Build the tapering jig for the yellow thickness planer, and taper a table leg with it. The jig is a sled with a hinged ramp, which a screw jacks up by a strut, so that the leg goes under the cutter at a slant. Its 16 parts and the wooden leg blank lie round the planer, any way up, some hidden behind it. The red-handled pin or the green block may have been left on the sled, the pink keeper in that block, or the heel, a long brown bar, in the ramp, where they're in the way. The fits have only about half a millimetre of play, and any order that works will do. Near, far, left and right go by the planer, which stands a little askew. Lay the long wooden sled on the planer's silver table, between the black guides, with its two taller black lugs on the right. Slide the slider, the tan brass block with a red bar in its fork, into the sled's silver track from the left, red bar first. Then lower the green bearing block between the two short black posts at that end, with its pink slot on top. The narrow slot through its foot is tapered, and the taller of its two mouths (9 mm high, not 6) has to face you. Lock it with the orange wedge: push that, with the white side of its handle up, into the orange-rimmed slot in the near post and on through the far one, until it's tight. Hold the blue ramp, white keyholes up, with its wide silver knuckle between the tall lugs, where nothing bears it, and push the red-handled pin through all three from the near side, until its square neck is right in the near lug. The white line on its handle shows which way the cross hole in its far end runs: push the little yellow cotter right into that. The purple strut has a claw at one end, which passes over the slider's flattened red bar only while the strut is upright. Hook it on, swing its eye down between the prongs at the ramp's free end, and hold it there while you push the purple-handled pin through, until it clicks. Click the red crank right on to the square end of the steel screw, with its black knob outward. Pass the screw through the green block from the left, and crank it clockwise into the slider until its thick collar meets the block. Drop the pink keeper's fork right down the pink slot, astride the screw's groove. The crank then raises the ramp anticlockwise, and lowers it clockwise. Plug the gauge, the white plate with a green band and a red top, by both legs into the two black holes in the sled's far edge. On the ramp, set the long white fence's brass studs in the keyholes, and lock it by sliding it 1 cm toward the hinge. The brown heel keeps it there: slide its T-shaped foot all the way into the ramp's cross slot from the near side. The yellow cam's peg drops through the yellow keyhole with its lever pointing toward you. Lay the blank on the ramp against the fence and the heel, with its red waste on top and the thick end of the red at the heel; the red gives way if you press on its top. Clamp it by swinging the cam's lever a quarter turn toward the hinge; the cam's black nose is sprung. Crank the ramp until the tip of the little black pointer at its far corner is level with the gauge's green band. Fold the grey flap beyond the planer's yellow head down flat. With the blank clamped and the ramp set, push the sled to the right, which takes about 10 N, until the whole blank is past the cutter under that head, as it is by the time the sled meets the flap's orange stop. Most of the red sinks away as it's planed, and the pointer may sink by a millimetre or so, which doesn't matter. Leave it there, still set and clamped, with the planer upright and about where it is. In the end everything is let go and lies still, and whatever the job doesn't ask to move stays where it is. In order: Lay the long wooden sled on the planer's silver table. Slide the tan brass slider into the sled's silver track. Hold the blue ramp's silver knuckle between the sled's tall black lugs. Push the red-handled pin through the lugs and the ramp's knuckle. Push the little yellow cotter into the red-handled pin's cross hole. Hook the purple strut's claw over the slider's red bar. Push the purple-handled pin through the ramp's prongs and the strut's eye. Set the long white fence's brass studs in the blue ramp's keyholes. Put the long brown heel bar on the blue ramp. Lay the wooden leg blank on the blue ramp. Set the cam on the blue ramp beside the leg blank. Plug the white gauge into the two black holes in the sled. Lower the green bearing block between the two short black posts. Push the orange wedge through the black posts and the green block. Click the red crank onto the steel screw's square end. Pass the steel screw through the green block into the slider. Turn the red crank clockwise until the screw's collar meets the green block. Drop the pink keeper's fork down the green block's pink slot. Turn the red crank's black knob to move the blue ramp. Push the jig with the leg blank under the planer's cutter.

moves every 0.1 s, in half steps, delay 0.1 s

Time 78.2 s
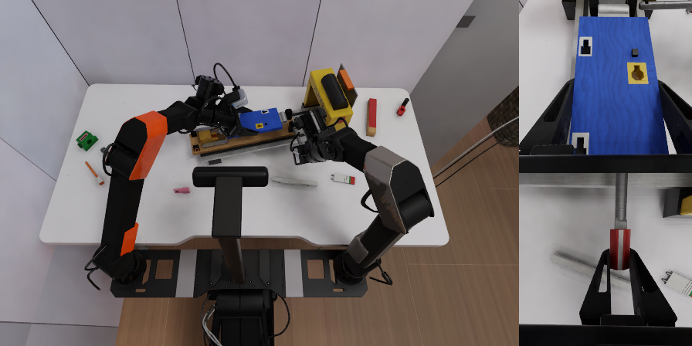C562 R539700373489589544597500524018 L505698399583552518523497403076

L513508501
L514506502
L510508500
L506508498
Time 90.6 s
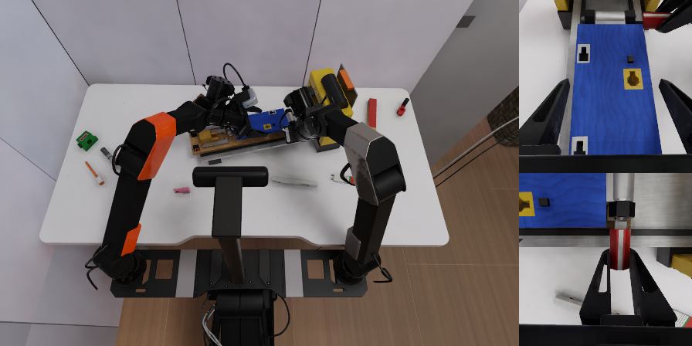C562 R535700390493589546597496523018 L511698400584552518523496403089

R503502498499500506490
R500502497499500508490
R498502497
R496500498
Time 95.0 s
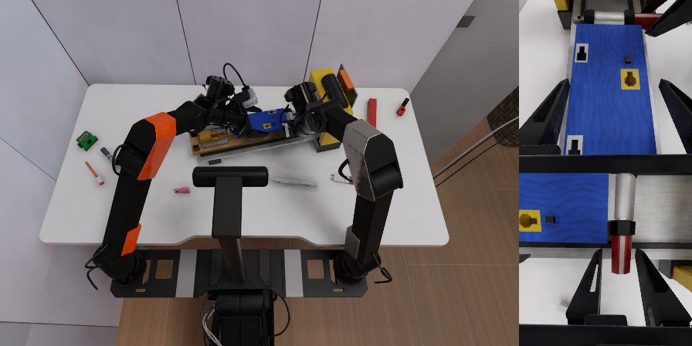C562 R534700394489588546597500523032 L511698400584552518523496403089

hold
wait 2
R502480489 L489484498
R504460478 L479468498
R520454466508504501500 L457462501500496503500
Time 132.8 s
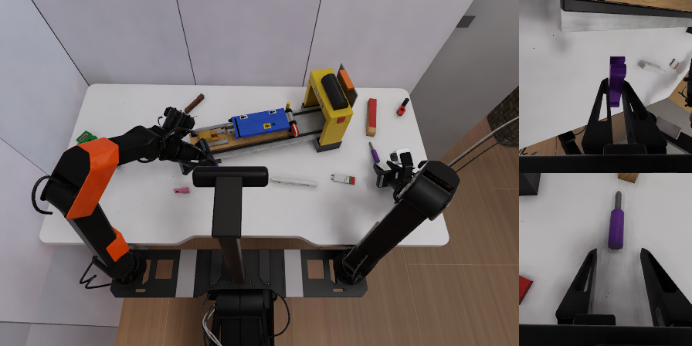C562 R605717375485553584598499517042 L474701367562577517571436529011

L495466521531520488490
L497464519532520487490
L497466519532520487490
L495466521534520489490
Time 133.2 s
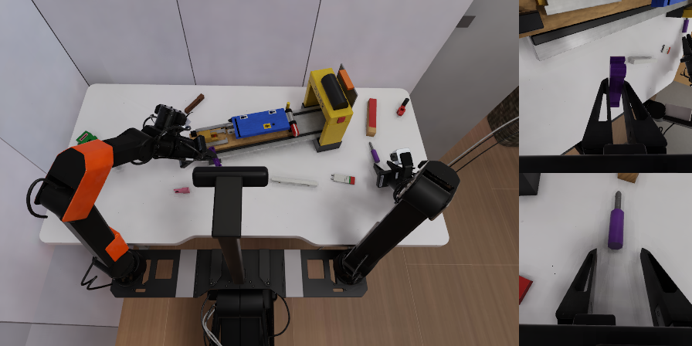C562 R605717375485553584598499517042 L475697370570568521569428503011

L496466522535520490490
L496468522535518490490
L495470521533518492490
L492472520534518493490
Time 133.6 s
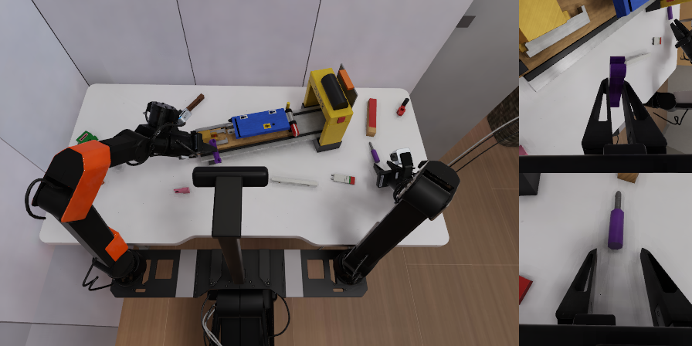C562 R605717375485553584598499517042 L475693373577559523563427476011

L492472523536518492490
L492476523536518492490
L492478523535516495490
L492482523534516496490
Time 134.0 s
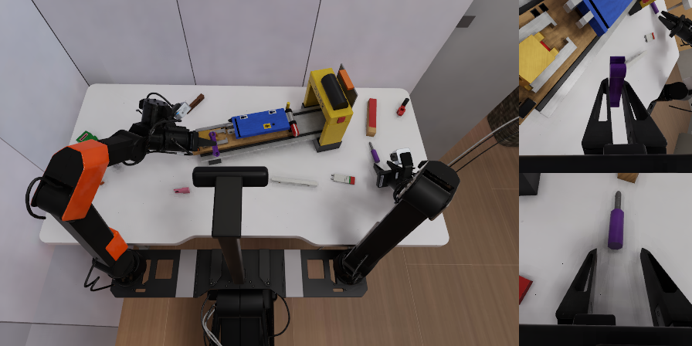C562 R605717375485553584598499517042 L475689376583550525555434449011

L494482523534516496490
L494484526535516498490
L494486526537516496490
L491488528535516498490
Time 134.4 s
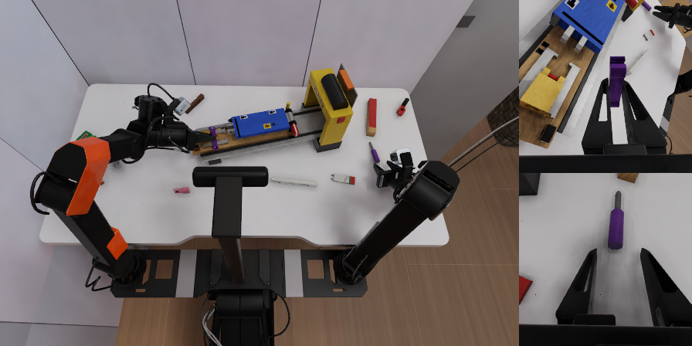C562 R605717375485553584598499517042 L475686380587542524545448427011

L491492528535514498490
L492496530535514498490
L492498530536516499490
L490504531534514500490
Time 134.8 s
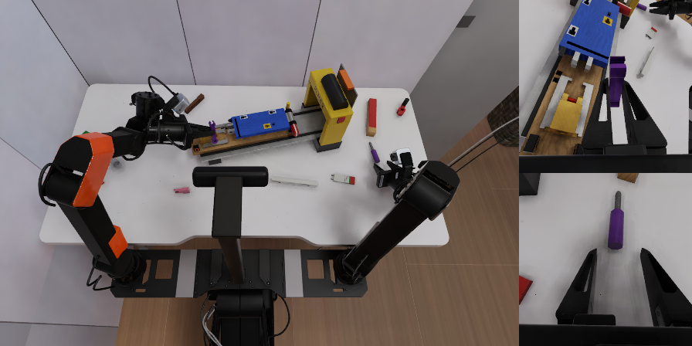C562 R605717375485553584598499517042 L474686384591536522534469411011

L490506534534514500490
L491510533533512502490
L492512530526510502490
L494508523520508501490
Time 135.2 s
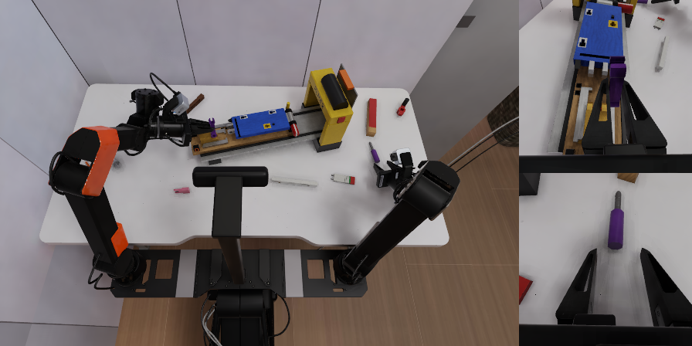C562 R605717375485553584598499517042 L473688389593532520525490404011

L494508516510502500490
L495508511504500499490
L495508506504500499490
L495508506504500499490
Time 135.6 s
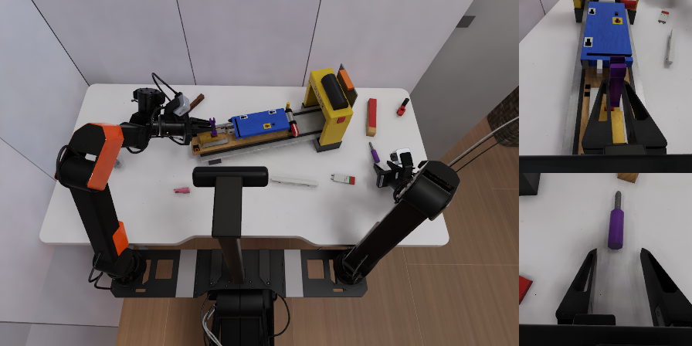C562 R605717375485553584598499517042 L473691391593531520523495403011

L495508506504500499490
L493502505
L493498505
L495492503
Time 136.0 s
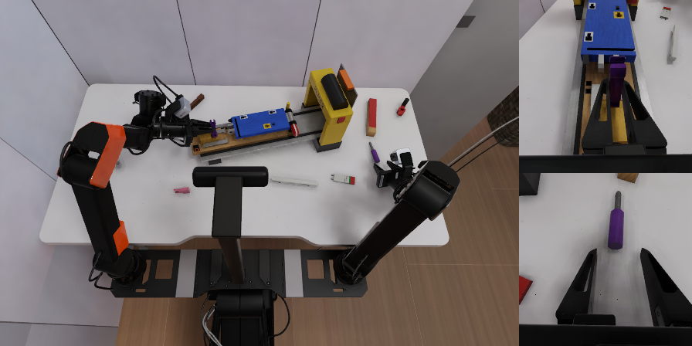C562 R605717375485553584598499517042 L473693391593531520522495403011

L495492503
L495490503
L495490503
L497492502
L498496501
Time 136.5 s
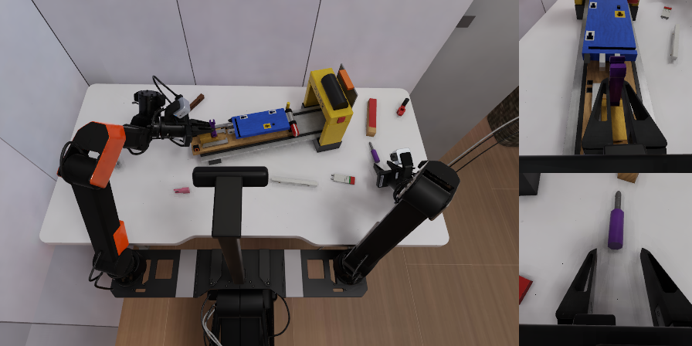C562 R605717375485553584598499517042 L473693392593531520523496403011

L498496501
L500496500
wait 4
R495508506498504501500
R491512511498508501500
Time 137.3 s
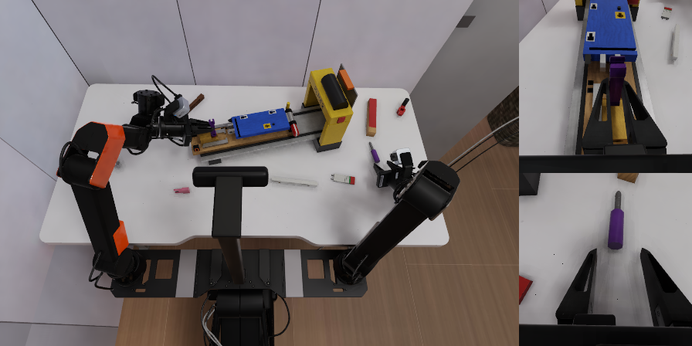C562 R605718375487552584599500515042 L472692392593531520523496403011

R488516514498508501500
R490514510
R492510510497500500492
R496508512498500501492
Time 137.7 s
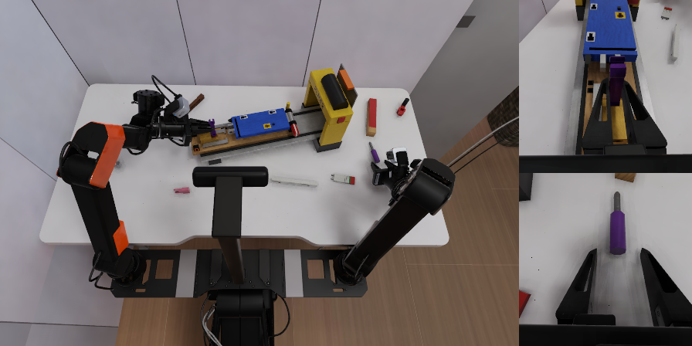C562 R604720377490553584599500512039 L472692392593531520523496403011

R496506515500500500495
R499508516
R498506511
R500504507500500500466
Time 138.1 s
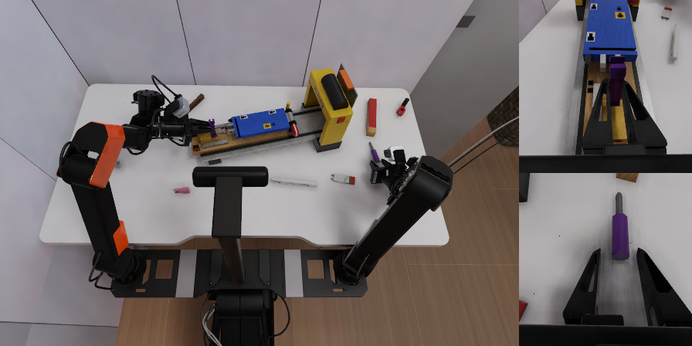C562 R603721379490554584599500511035 L472692392593531520523496403011

R501500504500500500466
R500498503500500500481
R500498503502500499486
R500498503502500499486
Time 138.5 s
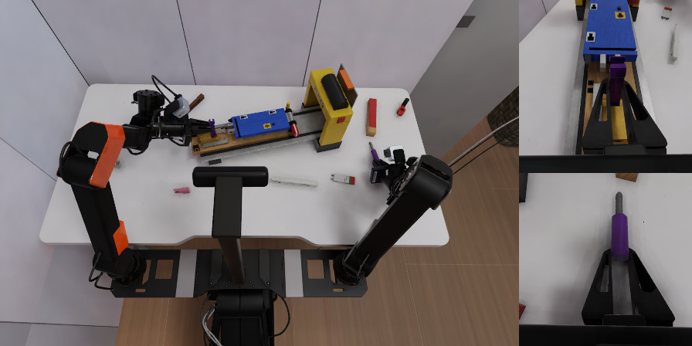C562 R603721380491553584599500511016 L472692392593531520523496403011

R500500503500498500486
hold
hold
hold
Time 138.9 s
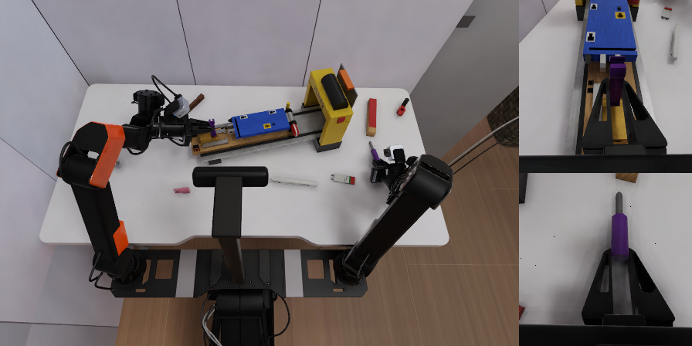C562 R603721380491554584599500511016 L472692392593531520523496403011

hold
R500476497
R500450497
R485420486506504498490
R474398477513506494490
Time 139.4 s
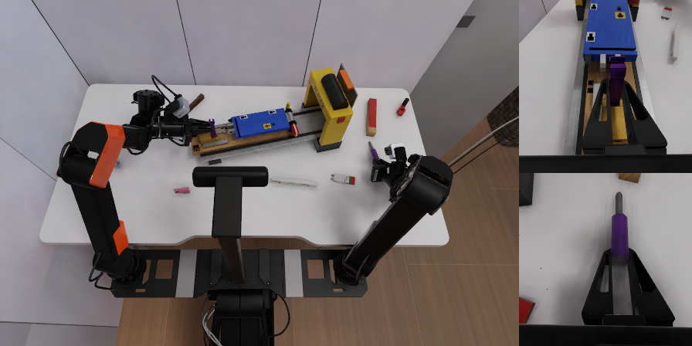C562 R602716379490555583599502511016 L472692392593531520523496403012

R447398462512506496490
R424404453510508500490
R417430461505506504490
R419452471502504506490
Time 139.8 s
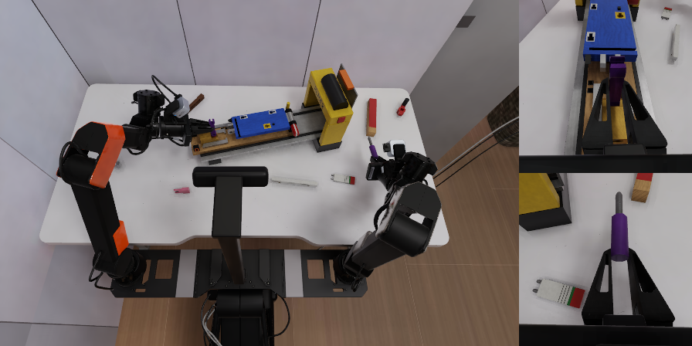C562 R590702371494553584600505503016 L472692392593531520523496403012

R421470477497504509490
R448480485499500506490
R447486493499498506490
R438500495492504510490
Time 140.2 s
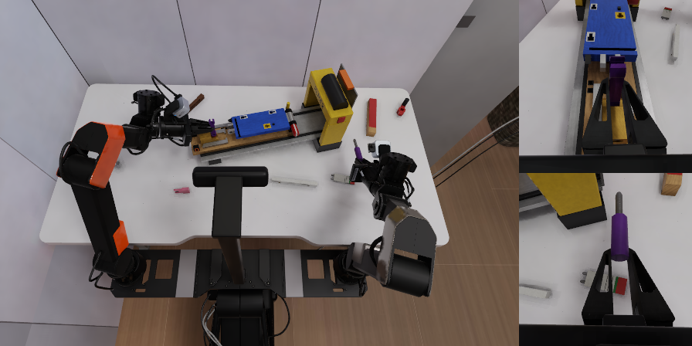C562 R580699368495557582599511498016 L472692392593531520523496403012

R418508494486500512490
R444504497493498507490
R444504500495496503490
R438510502492502503490
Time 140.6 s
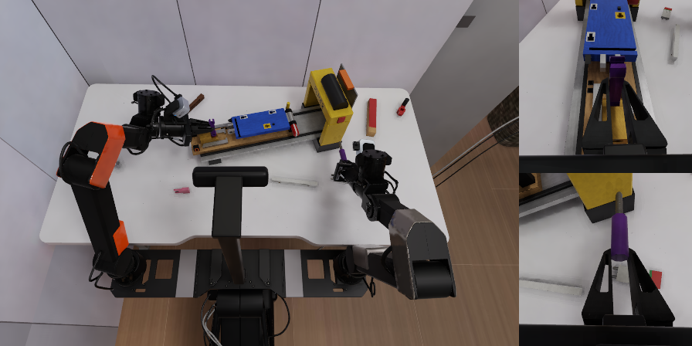C562 R568701368494561579598517494016 L472692392593531520523496403012

R421514502491498504490
R445512502492498503490
R446512499
R436510499
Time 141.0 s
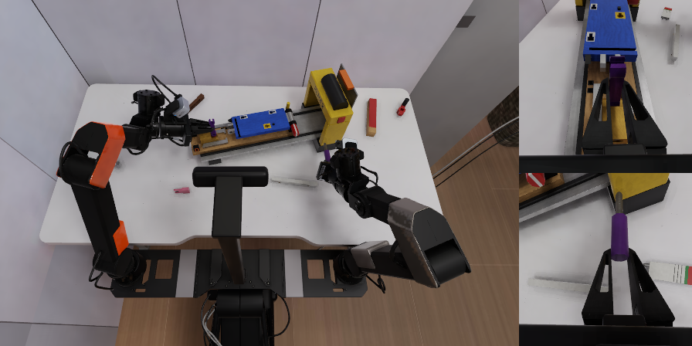C562 R556702368493564577598519492016 L472692392593531520523496403012

R418512498
R446510499
R448510495500494497490
R438508492504498499490
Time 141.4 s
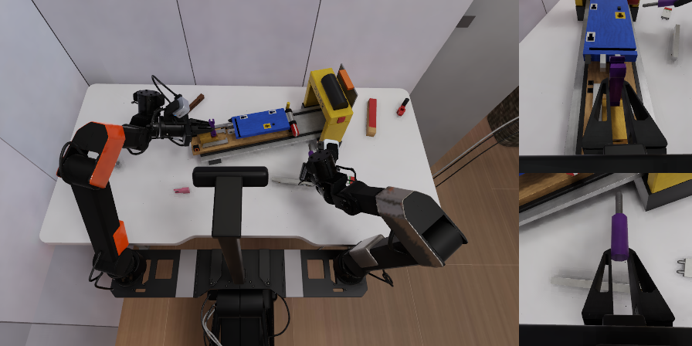C562 R545703368493563577598519494016 L472692392593531520523496403012

R420508490506494501490
R445508492
R446508489502494499490
R436506486506496501490
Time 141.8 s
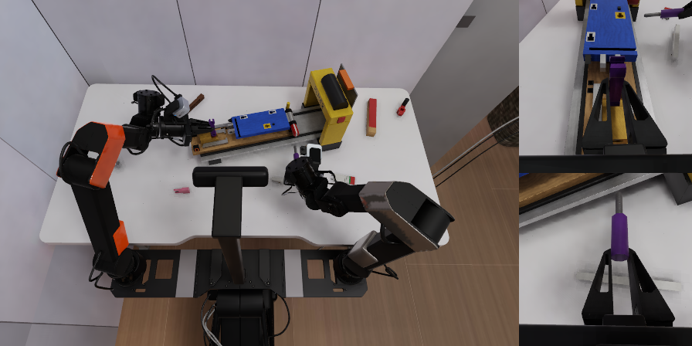C562 R533704366491560579598520496016 L472692392593531520523496403012

R421506482506492501490
R448508488502494499490
R448508485504494499490
R440506481506494501490
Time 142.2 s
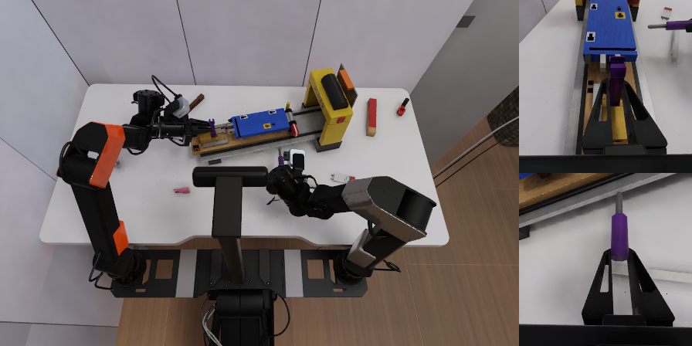C562 R521704363487557581598521500016 L472692392593531520523496403012

R424508475507490503490
R448508485504494499490
R448510485503492500490
R435506484504492502490
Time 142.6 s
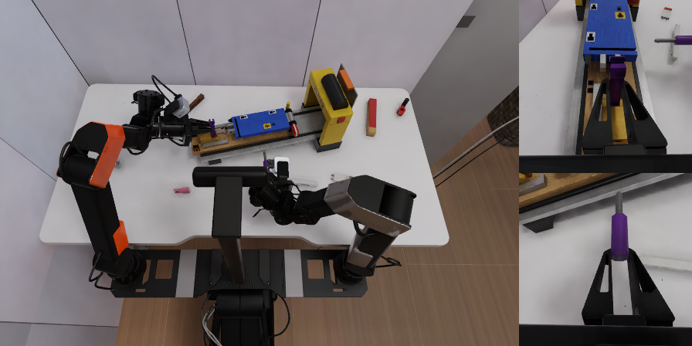C562 R510705360482553583597523506016 L472692392593531520523496403012

R423504480505490504490
R448506488503494500490
R454500510500492500490
R447492529500488500490
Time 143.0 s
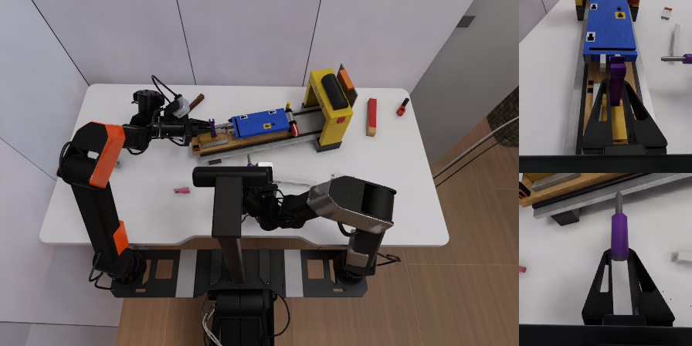C562 R498705357476551582596523513016 L472692392593531520523496403012

R445484536501490504490
R466494524
R484492526500496500490
R493490532
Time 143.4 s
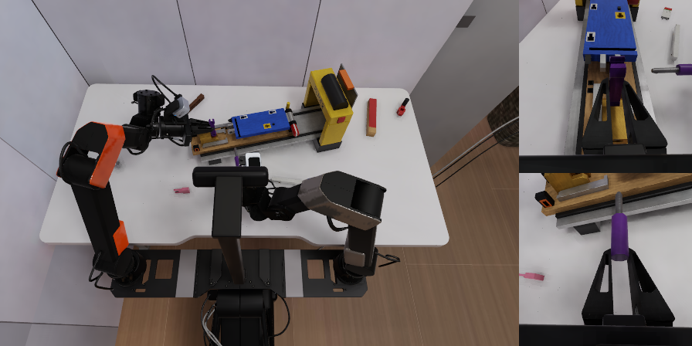C562 R490703363470551581595524519016 L472692392593531520523496403012

R497484534500498503490
R497486527
R499490520
R499492516
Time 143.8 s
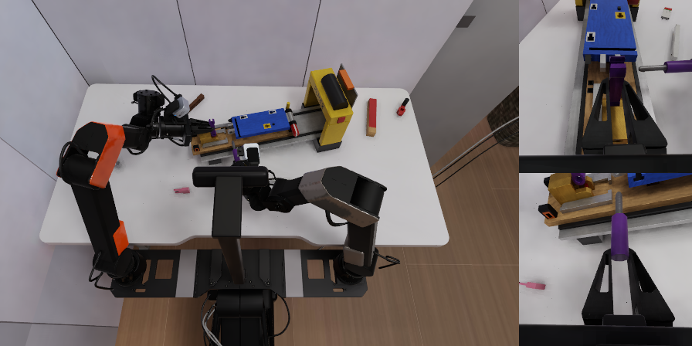C562 R489700368469550581594526520016 L472692392593531520523496403012

R499498516
R497500517
R497500517
R497500517500498500490
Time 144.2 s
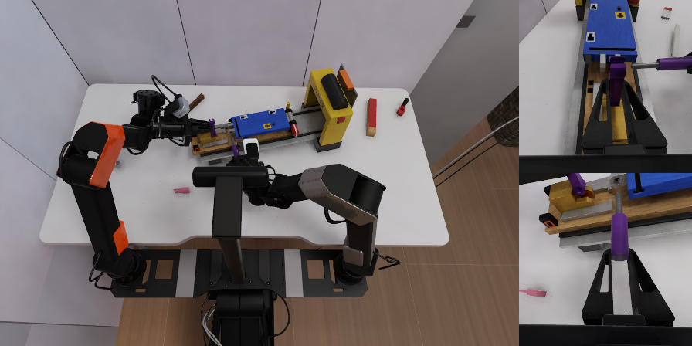C562 R489699371469550581594526520016 L472692392593531520523496403012

R501500512
R502500506
hold
hold
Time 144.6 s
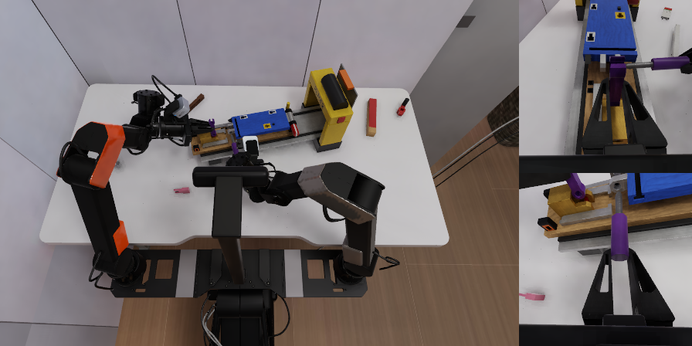C562 R489700372468551580594526521016 L472692392593531520523496403012

hold
L500484500
L503466500498500501490
L488460501490490507490
L471462501481480511490
L462466495476478512490
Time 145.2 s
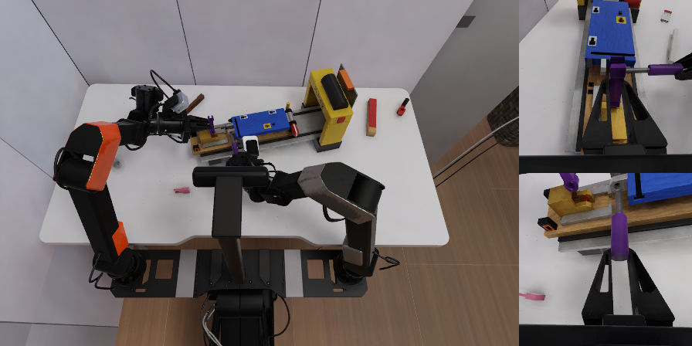C562 R489700372468551580594526521016 L471688392590537523529488405012

L459468494476476512490
L460476491475476513490
L462482490475478513490
L460488491475478513490
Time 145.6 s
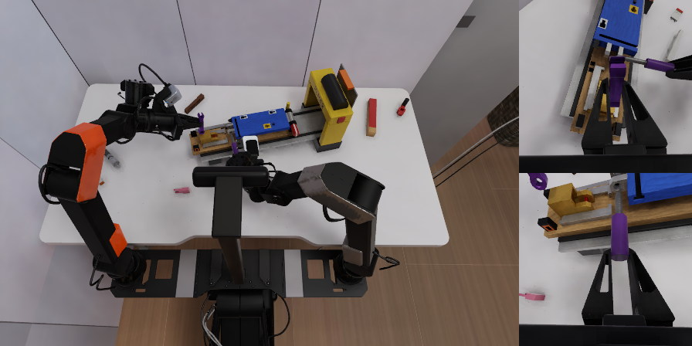C562 R489700372468551580594526521016 L463685390582550528545475414012

L460492491473476514490
L460500491471476515490
L462502490473478514490
L460508491473478514490
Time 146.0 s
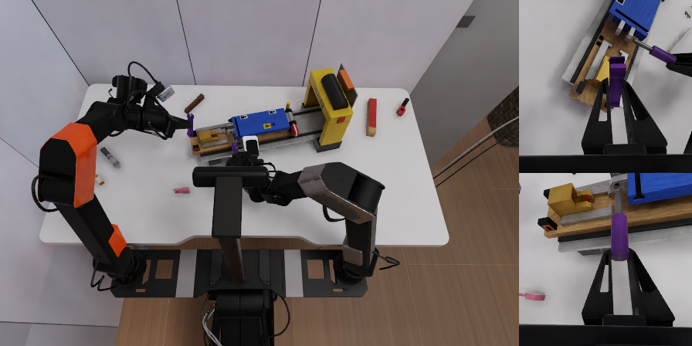C562 R489700372468551580594526521016 L456685388571563529561465429012

L460512491471478515490
L462516490471478515490
L463520492471478515490
L463528492470478516490
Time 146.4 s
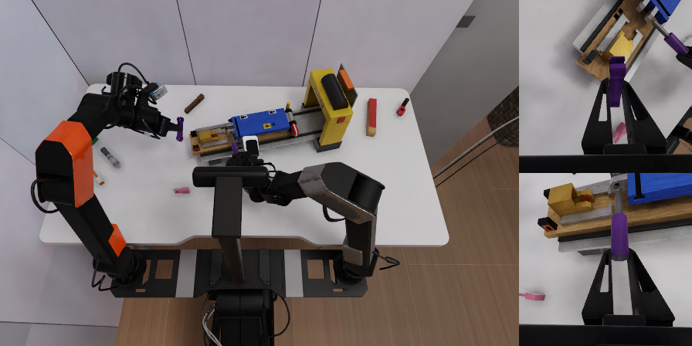C562 R489700372468551580594526521016 L448687386560576526574460446012

L464530494470478516490
L464534491470478516490
L464536491470478516490
L463540489468478517490
